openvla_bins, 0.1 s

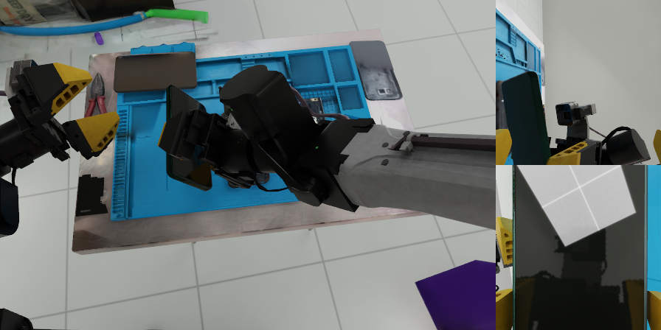R -82 -19 519, -74 -1 67, 63 34 70, 82. L -206 -88 477, 83 -52 21, 0 -37 -93, 93. Camera 556, -1 -40 -92

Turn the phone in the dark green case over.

126 129 129 132 146 120 188 128 127 128 128 128 128 255
